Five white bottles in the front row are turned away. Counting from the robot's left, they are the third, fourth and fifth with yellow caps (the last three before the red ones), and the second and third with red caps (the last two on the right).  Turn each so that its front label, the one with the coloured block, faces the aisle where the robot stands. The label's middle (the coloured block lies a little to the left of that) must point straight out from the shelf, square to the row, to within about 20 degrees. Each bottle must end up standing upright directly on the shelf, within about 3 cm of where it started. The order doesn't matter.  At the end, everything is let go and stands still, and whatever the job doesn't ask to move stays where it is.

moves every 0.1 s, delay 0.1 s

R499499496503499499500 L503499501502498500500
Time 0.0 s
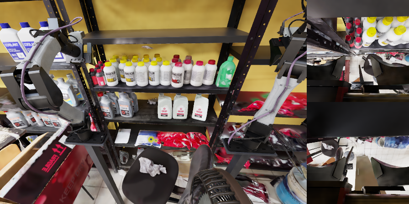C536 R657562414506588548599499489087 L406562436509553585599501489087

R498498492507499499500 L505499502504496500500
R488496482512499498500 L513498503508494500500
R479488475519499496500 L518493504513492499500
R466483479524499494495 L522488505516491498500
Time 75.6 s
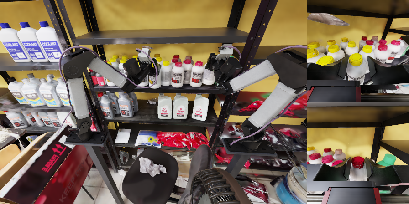C536 R586564448509462592600500490047 L503571451549473583586499449066

R505467476511503507490
R505467479512502507490
R504479483509501505490
R504492486507501504490
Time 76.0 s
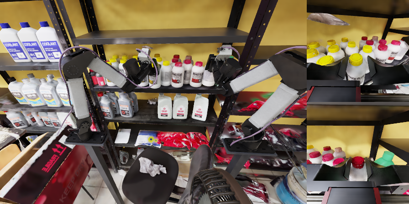C536 R586565446511464593599499488047 L503571451549473583586499449066

R504499488506501503490
R504501490506501504490
R503495490507501504490
R503501491505501503490
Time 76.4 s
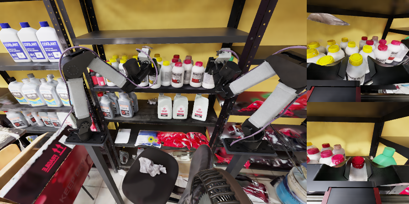C536 R586568446511464593599499488047 L503571451549473583586499449066

R502506493503501502490
R501510494501501501490
R501513495
R501515495
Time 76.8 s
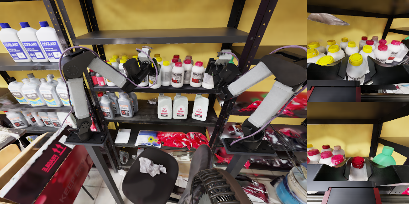C536 R587568445512461591599501487047 L503571451549473583586499449066

R500511495497501500490
R500508496496500500490
R500506496495500500490
R500503496495500500490
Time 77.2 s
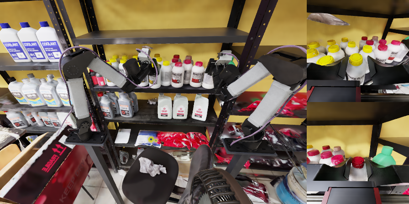C536 R587568445512460591599501487047 L503571451549473583586499449066

R500503496496500500518
R500503496496501500518
R500503496497501500514
R500503496
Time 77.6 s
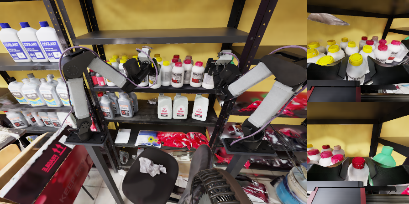C536 R587569445512461591599500487063 L503571451549473583586499449066

R500502496
R500502496
R501502496
R502502498
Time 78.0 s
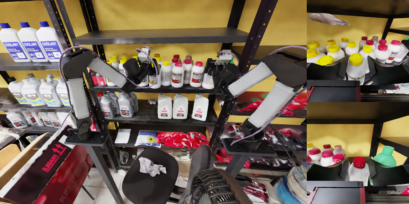C536 R586568444511462592599501488063 L503571451549473583586499449066

R502504499
R501504500
R501503499
R500502499
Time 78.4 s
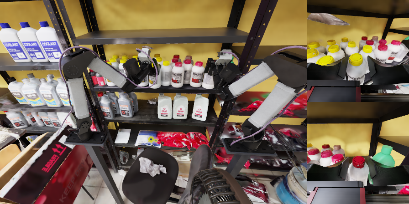C536 R587569444513463592599501486063 L503571451549473583586499449066

hold
hold
hold
hold
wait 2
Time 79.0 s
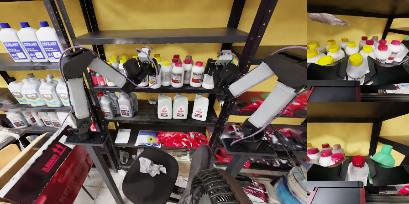C536 R587569444513463592599500486063 L503571451549473583586499449066

hold
R497500502498494499506 L499499500
R493501503495490499506 L498500501
R491502504492483499500 L498499502
R491506505490478499500 L497499502
R491511506488475498500 L498499501
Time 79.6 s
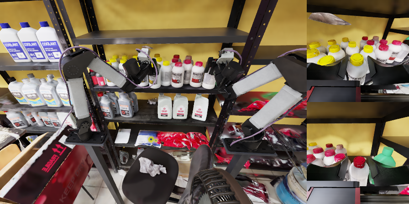C536 R587567443504466594600500496069 L502571452548473584587499450066

R487514504486472497500
R485514503486471497490 L500499499501501499495
R485511502487471497490 L500499499501501499495
R488503503491476498494 L500498499501501499494
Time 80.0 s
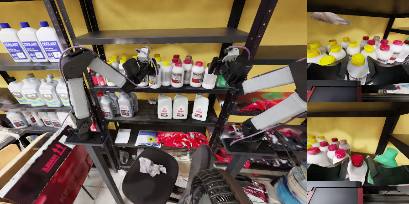C536 R588572443480480596598498520059 L502571452547473584587499451061

R490495503494481499500 L501498499
R492489502498486500500 L501498499
R494487502500491501500 L501498499
R496486502501494502500
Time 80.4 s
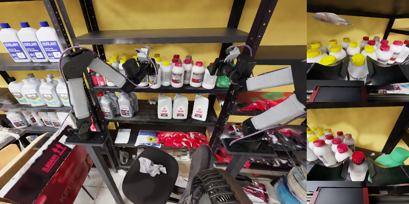C536 R587573443470485594595498530059 L501571452547472584587499451059

R496486502502496502500 L502500499
R496486502502496502500 L502500499
R497486503502496502500
R498486503502496502500
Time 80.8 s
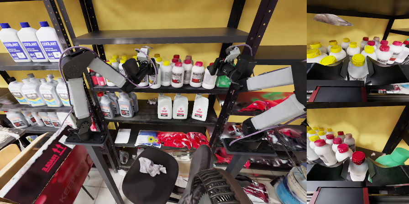C536 R586572443469485594595499531059 L502570452548472583587499450059

R498488502502497501500
R501492502
R501497502
R502498502
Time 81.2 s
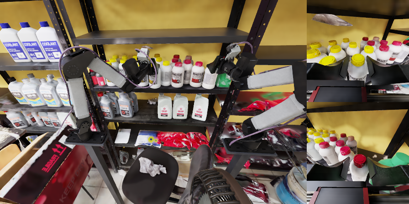C536 R585570444466484593594500534059 L502570452548472583586499450059

R502499501501501500473 L500501500499500500469
R502499501501501500473 L500501500499500500469
R500500501500501500484 L500501500499499501481
R500500501501501500487 L500501500499499501483
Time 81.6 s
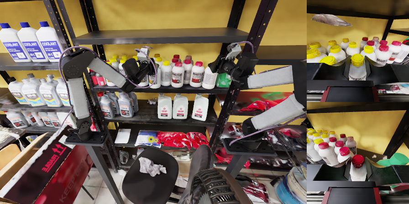C536 R586569444467483593594500534047 L502570452548471583586499449046

R500500501501501500487 L499501500499499501483
R500500501500501500487 L500501500499499501483
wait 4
R500485499506500500490 L498486499503500497490
R500470497512500501490 L496472497507500493490
R501456495516500502490 L495457495509500489490
R501442493520500502490 L493443492512500486490
R502430491522501503490 L490431492513500484490
R503419489524501503490 L488420491514500482490
R503420489524501503490 L488420491514500482490
R504424488524502503490 L487421490515500481490
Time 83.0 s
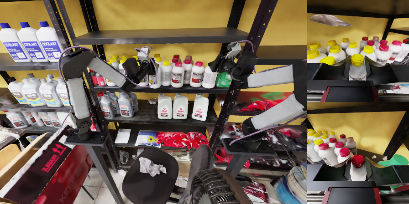C536 R586566445467483593594500534047 L502570452549474583586500449046

R504431486523501503490 L486421490516500480490
R504435486522501503490 L486421490516500479490
R503435486522501502490 L487421490516500479490
R503434486523501502490 L487421490516500479490
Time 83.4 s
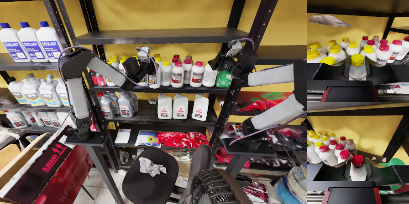C536 R586564445467480592594499533047 L502569452548473583587500450046

R504438486522501502490 L486424490516500480490
R505448489518504503490 L486434491514499482490
R507463493513508503490 L488452492511497485490
R509480497507514505490 L492473496507494489490
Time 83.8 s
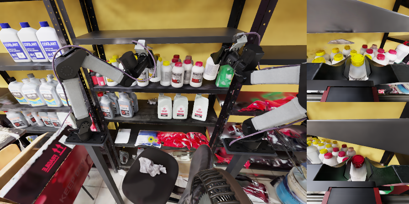C536 R587552442471468590595497530047 L499554451543462582587494452046

R511492500503519506490 L495491499503492493490
R512499501501523508490 L498500499500491495490
R513504500499525509490 L501505500499490496490
R513508500497526509490 L502509502499489497490
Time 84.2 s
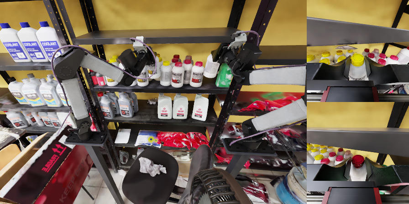C536 R587551442491468594599502510047 L498552451534462586592492461046

R512511501496527508490 L504514503498489498490
R511513502495527507490 L506519505497489500490
R510514504495527506490 L506520506497489500490
R510512503495527505490 L506518509498489500490
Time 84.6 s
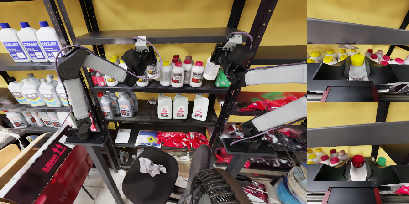C536 R588555442517474595599507485047 L498554452523465591596492473046

R509510502496527504490 L506517512498489500490
R507510501496527503490 L506517515499489501490
R505513500496526502490 L507518515499490501490
R502517501495523500490 L509519514500491502490
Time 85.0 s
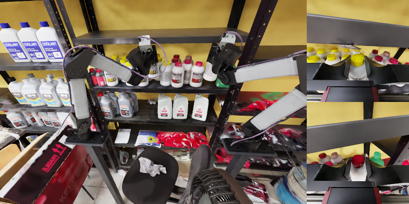C536 R589555442543478588590511458047 L497554456510467594599491486046

R499519502494520498490 L510520514500492503490
R497518503494514497490 L510521511501495503490
R494517504494508495490 L510522508501497503490
R492522506495502494490 L511529506500500504490
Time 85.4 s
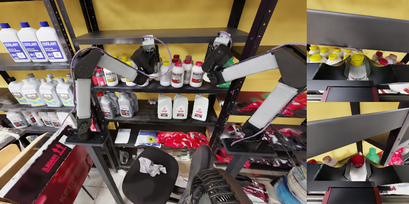C536 R590556441559482579581513443047 L497555459503467594599492494046

R490529509494498492490 L512535505500501504490
R488538511493496490490 L513543505499502505490
R487542512491495488490 L514548505498503507490
R487541511491494487490 L513545504498503507490
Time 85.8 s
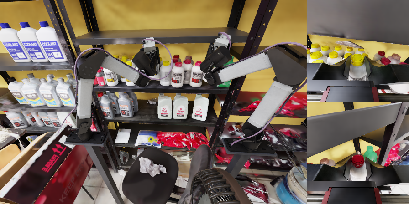C536 R591559440564484575577517439047 L498559460500468595600492497046

R487543510490493486490 L512544503498503507490
R487542510489493485490 L511545502498504507490
R487542511489493485490 L511546502498504508490
R487541511489492485490 L511547502498504509490
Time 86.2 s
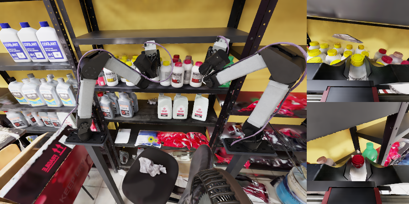C536 R591563441565485575576516437047 L498563460500468595600492498046

R487538510489492485490 L511543502498504508490
R488529509490492485490 L510533501498504508490
R487520510491492486490 L509523501498504507490
R487520510491492486518 L509522501498504507519
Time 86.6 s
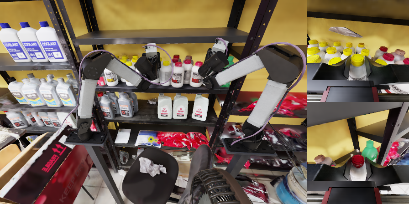C536 R591564441565485575576515437047 L498565460500469595600493498046

R487520510491492486518 L509523501499504507519
R487520510491492486514 L509522501499504507515
R488526510488493484500 L510530502497504510500
R488530510486493483500 L512537503495504513500
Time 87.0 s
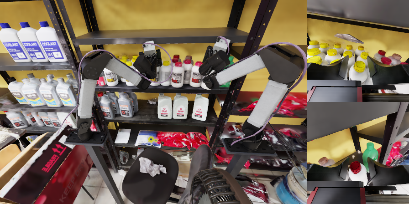C536 R590561441564482575577520439063 L498560460498465594599487497064

R488532510485493483500 L513540503494504515500
R489533509485494483500 L512541503494503514500
R491532508486496485500 L511540503493502514500
R493527506488498488500 L509534504494501511500
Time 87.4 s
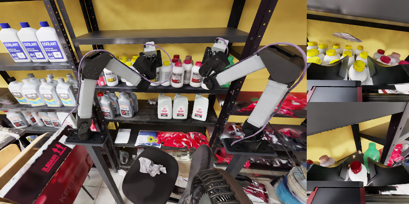C536 R589564442559481578581513442063 L499564460503466594600492494064

R494521505490499491500 L507526503495501508500
R497515503491500493500 L503515502497500504500
R499510501494501496500 L500506501
R501506501496501498500 L499500500
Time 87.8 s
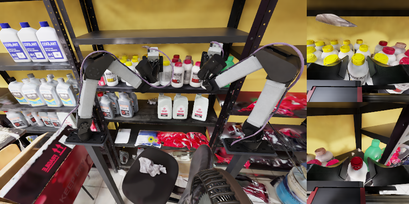C536 R587568443556483581582502443063 L501571460506471595600501494064

R501503500
R501502500
hold
R502499499
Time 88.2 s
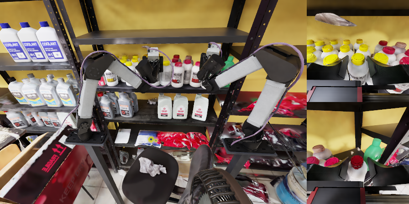C536 R587569443556484581582499443063 L501571460506471595600500494064

R502499499
R502499499 L499498500
R502499499 L499498500
R502499499 L499498500
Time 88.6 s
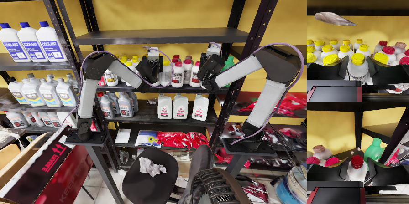C536 R587569443556484581582500443063 L501571460506471595600500494064

R502499499 L499498500
R502499499 L499498500
R502499499 L499498500
L499498500
L499498500
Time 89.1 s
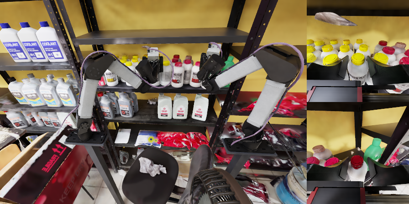C536 R587569443556484581582500443063 L501571460506470595600500494064

hold
hold
R497498501500495499506
R492496503500490499506
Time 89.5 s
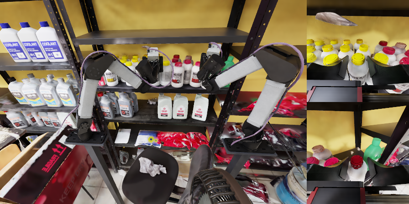C536 R587570443557484581582500443065 L501571460506471595600499494064

R490496504500483499500
R487495504501477499500
R487497504501473498500
R488500505500470498500
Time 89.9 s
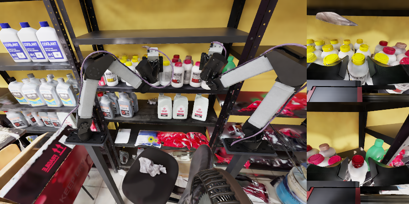C536 R586568442543484589590501456068 L501571460505471595600499494064

R488502505500469498500
R486501504500468499500
R483501502500467499500
R482501501500467499500
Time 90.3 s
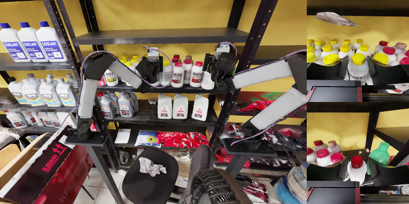C536 R586569443516484597599500483068 L501571460505471595600499494064

R482500499501466499500
R481498498501466499500
R481497496502466499500
R480496494503466499500
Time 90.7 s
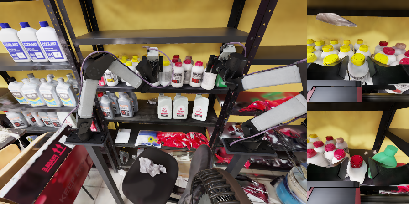C536 R586570444490485598600500510068 L501570460505471595600499494064

R481496493503466499492
R483496492503467499492
R486494493503473500495
R488495494503479500500 L500499501501499500500
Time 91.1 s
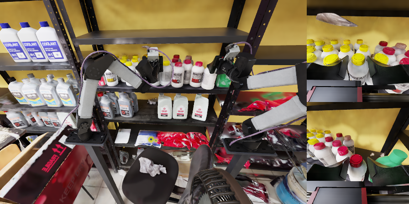C536 R586570443470486594595500531061 L501570460505471595600499494064

R490496496503485500500
R492494498504490500500 L501500502501498500500
R494490498505493500500 L501503502
R496488498506495500500 L501504502500498502495
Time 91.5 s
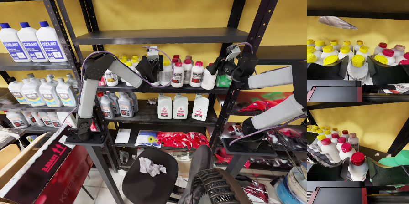C536 R584573443460488591591501541061 L501570461504469595600497495063

R497487499506496500500 L500503500500498502495
R498488499506497500500
R498488499506498500500
R499489500506498500500 L501502500
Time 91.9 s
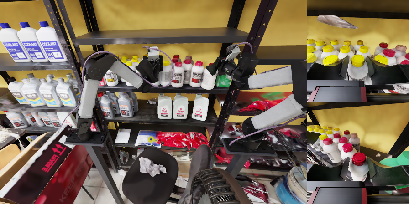C536 R584571442457486589590500543061 L501570461503469595600498497060

R500491500504500500500 L502503500
R501495500503500500466 L502502500500500501469
R501497500501500500466 L501501499500500501469
R500499500500500500480 L500500499500501500481
